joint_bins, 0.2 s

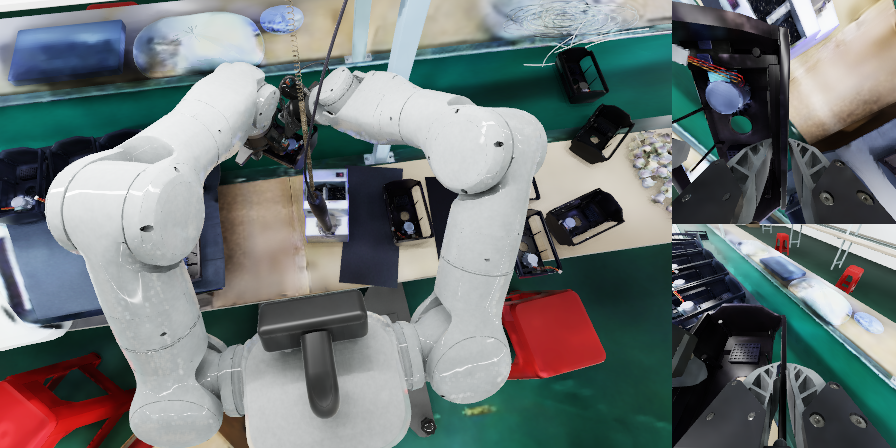R joints -140 79 118 -86 129 5 13, 579 28 263, 49 54 -68, 79 -60 9, 6. L joints 126 97 -105 -84 -67 -10 -49, 496 96 245, 18 8 -98, -79 61 -10, 17. Camera 36 -24 965, 32 -5 -95, -14 -99 0

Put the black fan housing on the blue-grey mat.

128 128 128 128 128 128 128 73 128 127 128 128 127 128 129 0
